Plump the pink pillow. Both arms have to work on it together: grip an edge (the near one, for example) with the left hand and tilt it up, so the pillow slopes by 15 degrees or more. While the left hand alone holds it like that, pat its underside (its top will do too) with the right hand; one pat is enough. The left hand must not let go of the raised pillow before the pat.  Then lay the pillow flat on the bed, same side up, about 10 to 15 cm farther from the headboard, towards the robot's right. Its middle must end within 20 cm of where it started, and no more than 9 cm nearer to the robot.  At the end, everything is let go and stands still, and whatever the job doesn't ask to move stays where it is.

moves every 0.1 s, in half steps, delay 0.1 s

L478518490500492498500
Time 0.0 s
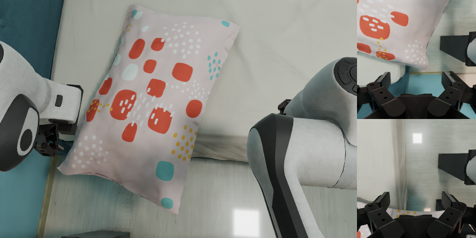C572 R560676292498600497493496400085e552587177 L435673300499600499492499400085e428588183

L458538482499484496500
L462534483501488496500
L467534486501490496500
L464536484501486496500
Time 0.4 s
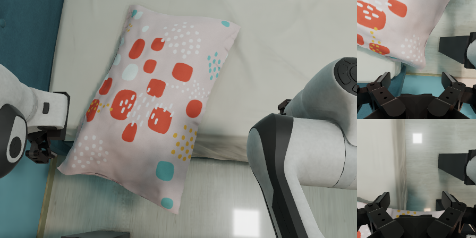C572 R560676292498600497493496400085e552587177 L429679297501600498501498400085e429589181

L452550481501482494500
L453554480501482496500
L460550483501484496500
L461548485501484496500
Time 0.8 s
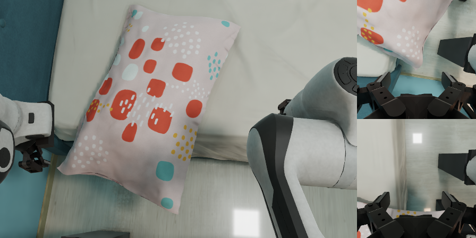C572 R560676292498600497493496400085e552587177 L420688293505600499513498401085e430589180

L461556485501484494500
L462558485499482494500
L465558486499484496500
L469560490501484496500
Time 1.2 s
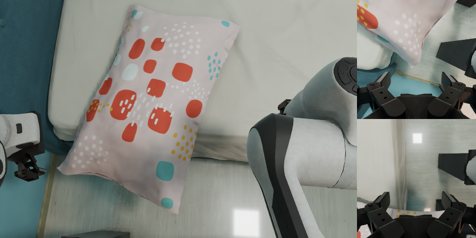C572 R560676292498600497493496400085e552587177 L412700290510600499526497404085e431587184

L473562489501482496500
L473564489501482494500
L480566494501484494500
L485568497501482494500
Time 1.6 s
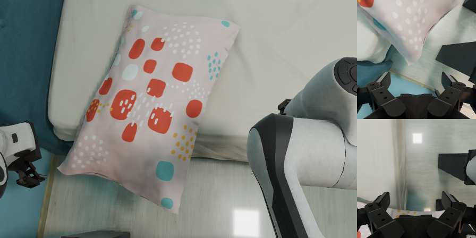C572 R560676292498600497493496400085e552587177 L407712287513599501539496408085e429584194

L487568496501482496500
L494566499501484496500
L500558500501486496500
L502552502501488496500
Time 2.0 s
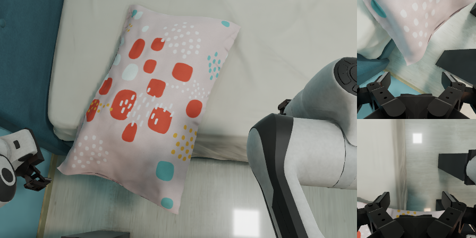C572 R560676292498600497493496400085e552587177 L405726286516599503550494414085e424580209

L500542502501490496500
L500524502502494498500
L501520504500496498500
L503518504500496498500
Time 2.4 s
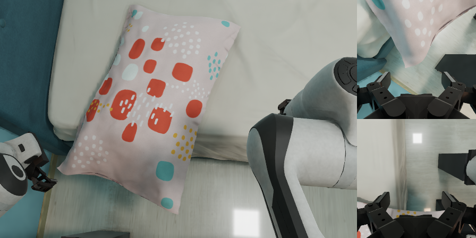C572 R560676292498600497493496400085e552587177 L405733286518598504555493417085e421580222

L502522502500496498500
L500518502500496500500
L502514502502496500500
L500514502500496500500
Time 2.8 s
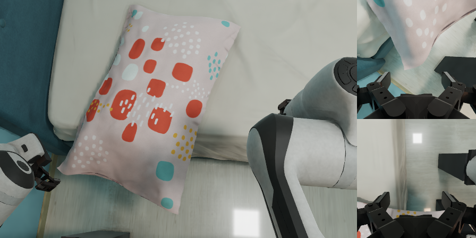C572 R560676292498600497493496400085e552587177 L406737286519598505558493419085e421580228

L500516502500496498500
L501512504
L498506502
hold
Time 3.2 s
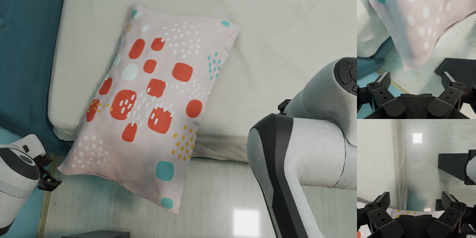C572 R560676292498600497493496400085e552587177 L406739286520598505560492420085e422581234

hold
hold
hold
L507528507509500506500
L513556514516500511500
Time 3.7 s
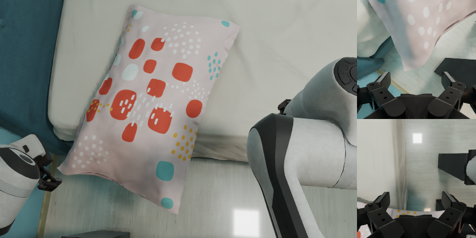C572 R560676292498600497493496400085e552587177 L406740286520598506560493420085e422582236

L515572513518500517500e574546653
L520582519520500519500e577560658
L521582523522500518500e570566641
L522582518522500518500e565568626
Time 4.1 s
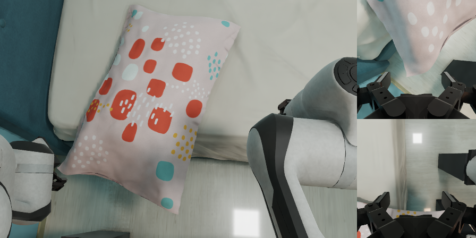C572 R560676292498600497493496400085e552587177 L407747288516598513560501420085e430586250

L524578518520500519500e564566610
L518560517515500515500e550554582
L513544514510500510500e537540556
L506526509503500506500
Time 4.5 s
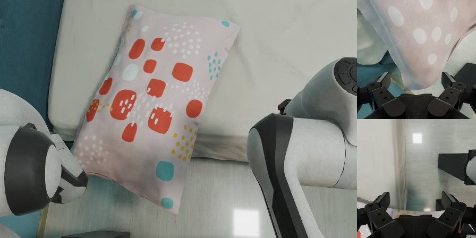C572 R560676292498600497493496400085e552587177 L410758291508597522559513420085e438594265

L501512506
L501512506
L505516503
L507516503
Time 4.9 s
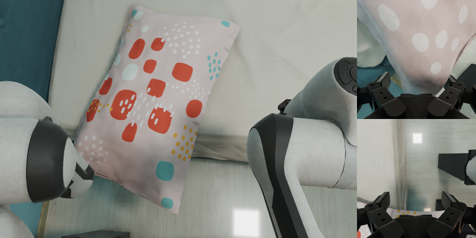C572 R560676292498600497493496400085e552587177 L411761292507597523559515421085e441597269

L505514503
L502510502
L500506500
hold
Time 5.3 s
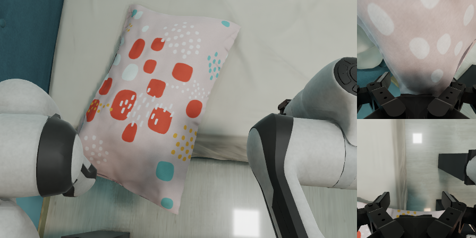C572 R560676292498600497493496400085e552587177 L411763293507597523559515421085e442599271

hold
L502502500502500500472
L504502501502500500472
L511504506500500500475
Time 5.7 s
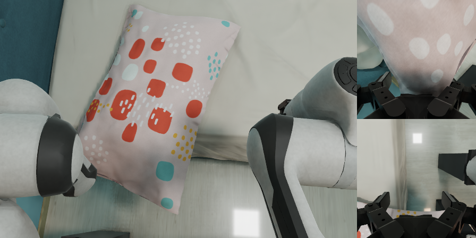C572 R560676292498600497493496400085e552587177 L411763293507597523559515421077e442599271

L514502512500500500484
L519504513500500500493
L514504508
L511504506
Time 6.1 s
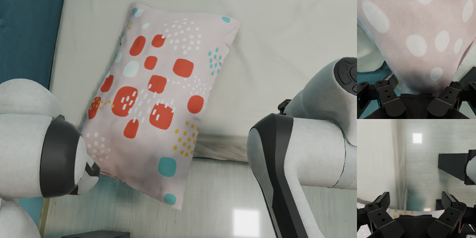C572 R560676292498600497493496400085e552587177 L413763295506597524559516421060e443600271

L514504510
L518504511
L516504509
L514504510
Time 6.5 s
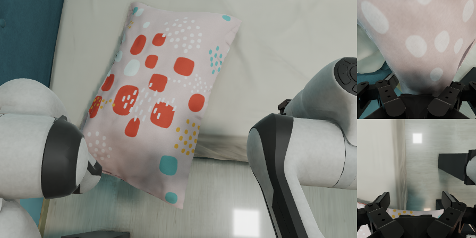C572 R560676292498600497493496400085e552587177 L414763295506597524559516421059e444600271

L514504510
L512504510
L512504510
L512504510
L512504510
L512504510
L512504510
L512504510
L512504510
L512504510
L512504510
L512504510
R498510511501502504460 L512504510500500498460
R496518521502502510460 L512504510500500498460
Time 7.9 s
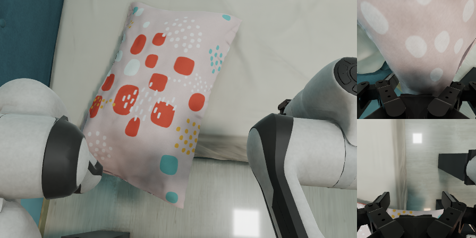C572 R560676292497600497493497400083e553587178 L414763295506597524559516421059e444600271

R495532536503502516460 L512504510500500498460
R492538542505504517460 L512504510
R487542547506504519460 L512504510
R483546548506504521460 L512504510
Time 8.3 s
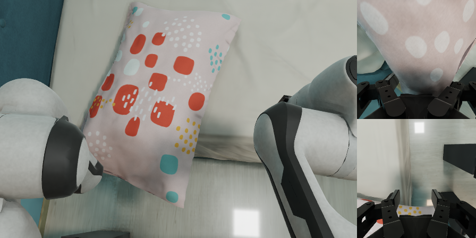C572 R559682299487599500491499400048e555584186 L414763295506597523559516421059e444600271

R481550548506504521460 L512504510
R481550548506504521466 L512504510
R474548546505506524475 L510496512502500502490
R474548544506506523485 L511486514503500506490
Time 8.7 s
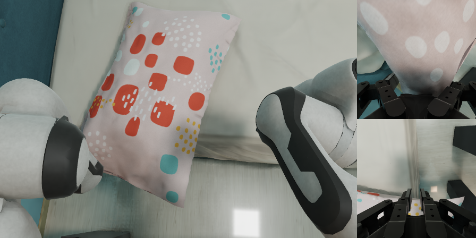C572 R555692309472596505487501401011e558581199 L414763295505597523559516421058e445600271

R471550542506504523494 L510466519507500515490
R467550539506504521500 L505448517508500519490
R464550537506504521500 L502432510508500523490
R466546533506506521500 L501430506506500523490e548468430
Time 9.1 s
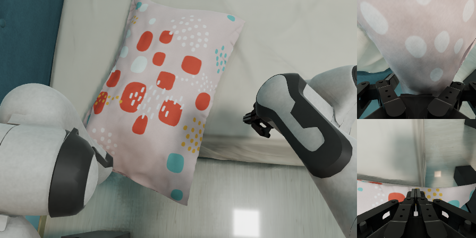C572 R548702316457590509483502401001e559580213 L415756298495596527557525421058e449597265

R477530521505504513499 L503452506505500515490e549484448
R485520515504502509499 L506462501504500511490
R482514512504502509499 L502464502504500511490
R480520510504502509499 L498458502505500513490
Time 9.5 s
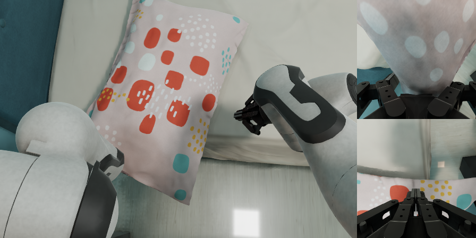C572 R544708320449585514480503402001e558580222 L416746299484594530553534422058e458593255

R485522509501500506499 L502464500504498509490e536494454
R491510508 L502480500503498506490e535502469
R493506505501500504499 L502484500501498504490
R494508503501502504499 L502486502501500504490
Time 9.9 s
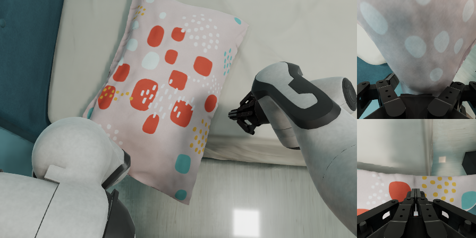C572 R541711322445582515479504402001e557581227 L417740299478592532550539423058e463592248

R493510503501502506499 L498480502e517498474
R491510504 L502482498503498504490e525502471
R491508506 L506484497
R491508506501500504499 L504486501503498504490
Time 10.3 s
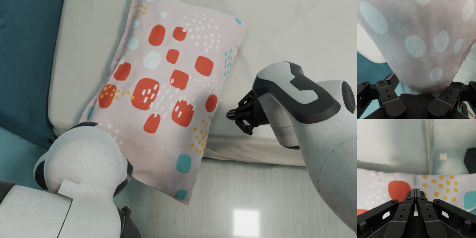C572 R540712322443581516478504403001e557581229 L417737299475591532549541423058e467592244

R494508503 L499488504e508500486
R498506500 L498494502e510502490
hold
hold
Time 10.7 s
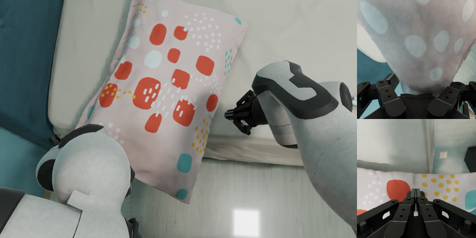C572 R539714323442580516478504403001e557582230 L417736300474591533549542423058e469593241

hold
hold
R477508508
R454518517
R439528522
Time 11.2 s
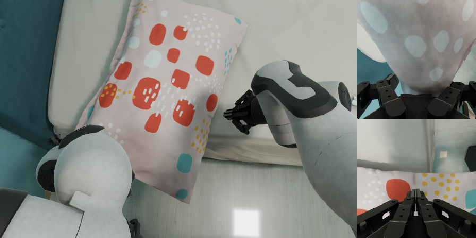C572 R536714323441579516478503403001e556582231 L417736300474591533549542424058e469593241

R443530521
R450524518
R452522515
R471516508
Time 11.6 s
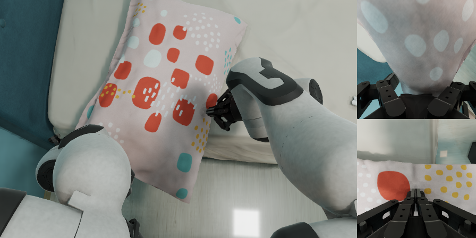C572 R525719327442580516478503403002e552584238 L417735300474591533549542424058e469593241

R486508501
R520494490 L508500498
R542484486 L508500498
R550480482 L504500499
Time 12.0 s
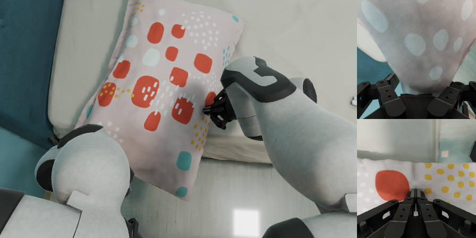C572 R525719328442580517478504403002e551584239 L417735300474591533549542424057e469593241

R538480487 L493500497498500502460
R525486491 L489500498500500502460
R523490494 L491500498500500502460
R523490494 L495500497500500502460
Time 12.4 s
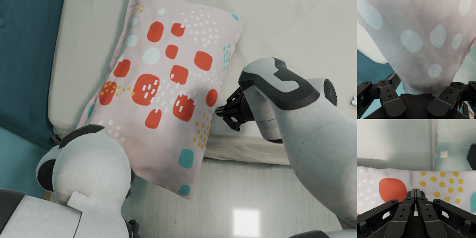C572 R533716326442580516478504403002e554583234 L417735300474591533549542423054e469593241

R517492493
R511494494
R511494496
R513492495
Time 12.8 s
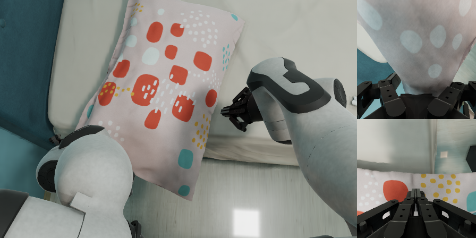C572 R536714325442580516478504403002e556582233 L417735300474591533549542423053e469593240

R513492495
R509494494
R503498495
hold
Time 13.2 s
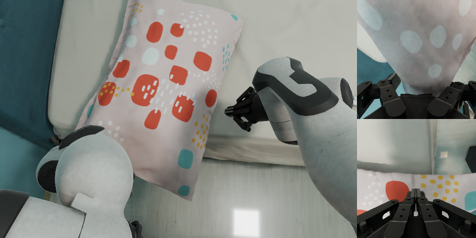C572 R539713325442580516478504403002e556582231 L417735300474591533549542423053e470593240

hold
hold
R526486495500500500540 L502514500499500496490
R551470492500500500540 L504528499498500492490
R559466491500500500540 L504532501498500490490
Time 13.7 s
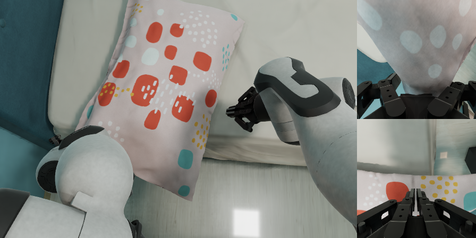C572 R542711324442580516478504403009e557582230 L417737299475591533549541424053e470593241

R553466492500500500540 L513538502498500488490
R548470495500500498540 L522546500497500486490
R556466495500500500540 L527554501497500484490e521528533
R562460494500500502540 L533548500497502486490e527528523
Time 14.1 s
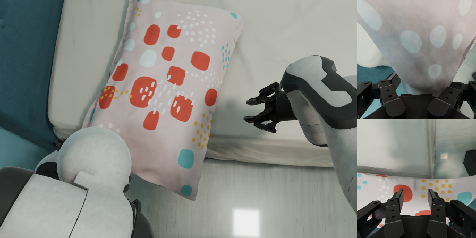C572 R553704323443580517478505403045e560580224 L419745299482593531553536423053e470596247

R560462495498498500536 L542542496495502487490
R555464500498498498527 L548538495498502488490
R555460500498500500518 L544532498498500490490
R557460499500500500509 L544528496498500490490
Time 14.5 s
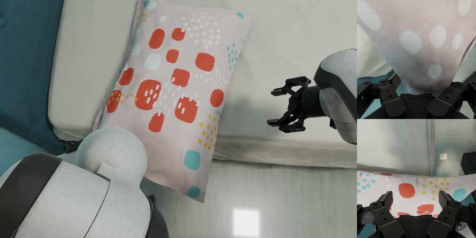C572 R566696322442580516478504403080e563580220 L426753297490595529556530423053e474600251

R557462497 L550524495498502490490
R555460502 L550518497500502492490
R555460502 L548514495501500494490
R556460504 L548512495
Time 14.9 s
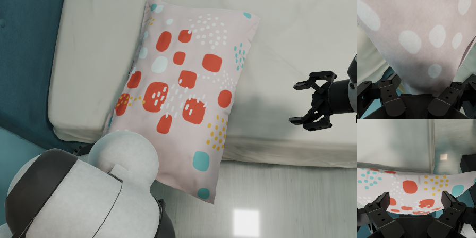C572 R577688322442580517478505403085e564580218 L435758295495596528557526422052e477602251

R554462504 L540508498499502496490e519508482
R548468505 L531506500
R542472504 L524506499
R533478504 L522504500499502496490
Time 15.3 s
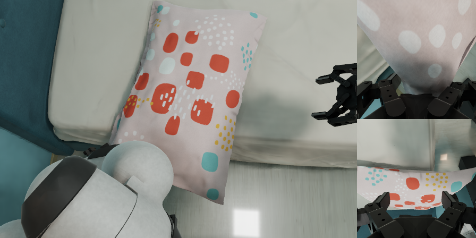C572 R588680323442580517478504403085e565580219 L441759294496596528558525422052e480604248

R519486503 L516502501
R515490503 L513502502e506502491
R515490503 L513502502e510504490
R519490503 L515502501
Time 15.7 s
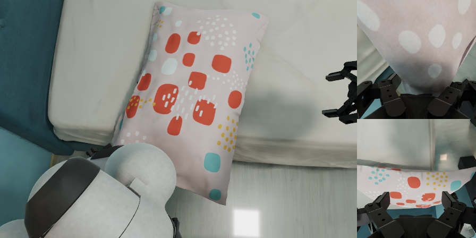C572 R592677323442580517478504403085e566581221 L443760294497596528558524422052e481604247

R517490503 L512502500
R513492502 L511502502
R511492504 L511502502
R513492502 L513502502501500496490
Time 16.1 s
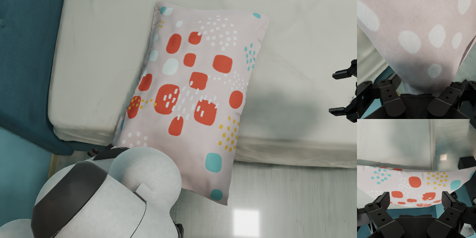C572 R595675323442580517478504403085e566581222 L444760294497596528558524422052e482605246

R511496502 L513502502
R506498501 L511502502e507504493
L509500502e507504493
L509500502
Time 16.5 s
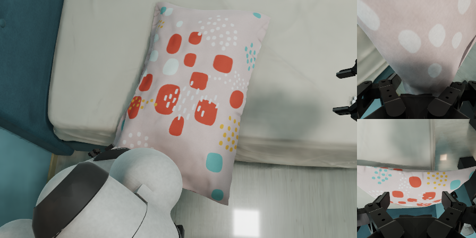C572 R597674323442580516478504403085e566581222 L444760293498596528558524422052e483605246

L507500503
L505500505
L505500505
L505500503
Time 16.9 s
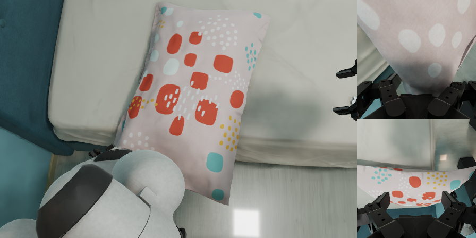C572 R597674323442580516478504403085e566581222 L445760294498596528558524422052e483605245

hold
hold
hold
L502500500500500500533
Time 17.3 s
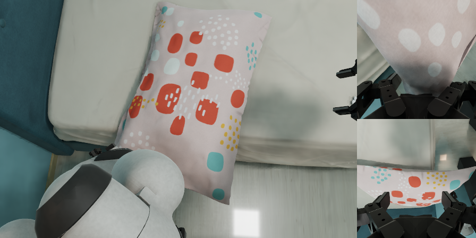C572 R597674323442580516478504402085e566581222 L445760294499596528558524422052e483605245

L500500500498500500533
L500498500498500500533
L498498500500500500526
L498498500500500500517
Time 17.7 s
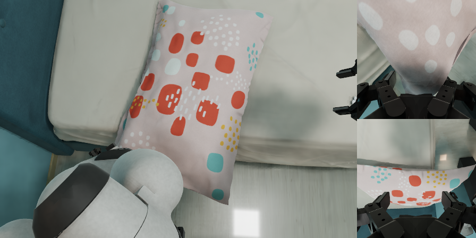C572 R597674323442580516478504402085e566581222 L445760294499596528558523422072e483605245

L497500496500500502508
L500486498e495490487
L500470500
L501436504
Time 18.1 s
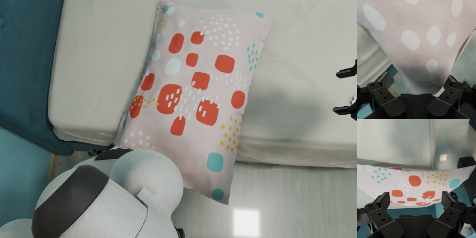C572 R597674323442580516478504402085e566581222 L445759294498596528558524422085e480603244

L499414506
L498402513
L501406516
L500414522
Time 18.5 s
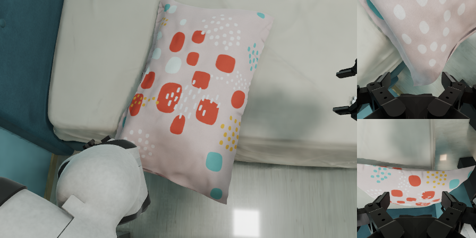C572 R597674323442580516478504402085e566581222 L446742296499596528558524422085e462589240

L501418528
L500452531
L499486518
L500510510
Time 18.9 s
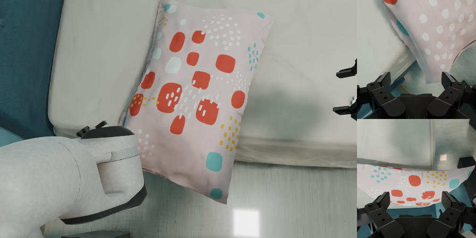C572 R597674323442580516478504402085e566581222 L446728302499595530558525423085e442582238

L503504514
L500494520
L497494519
L500498512
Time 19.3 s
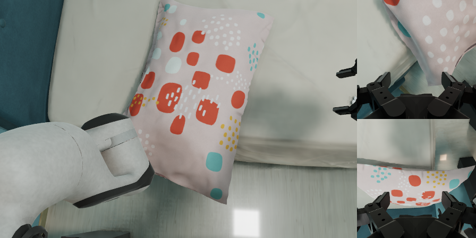C572 R597674323442580516478504402085e566581222 L446729304498596529558524422085e443584242

L501500504
L501500496
hold
hold
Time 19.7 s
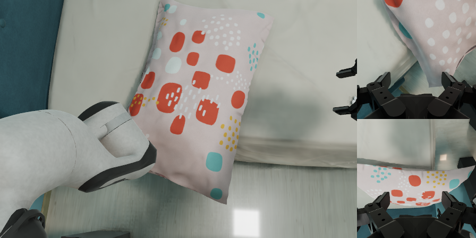C572 R597674323442580516478504402085e566581222 L446729305499596528558523422085e442584244

hold
hold
hold
hold
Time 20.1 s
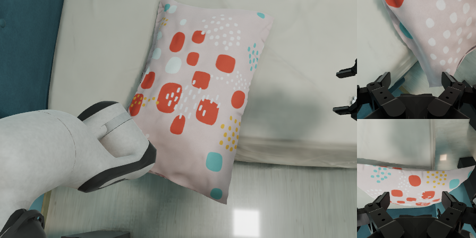C572 R597674323442580516478504402085e566581222 L446729305498596528558524422085e442584244

hold
hold
hold
hold
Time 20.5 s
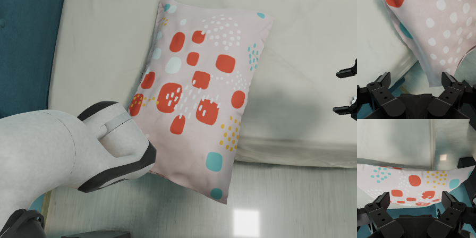C572 R597674323442580516478504402085e566581222 L446729305498596528558524422085e441584244

hold
hold
hold
hold
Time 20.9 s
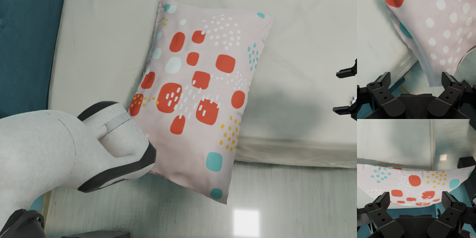C572 R597674323442580516478504402085e566581222 L446729305498596528558524422085e441584244

done
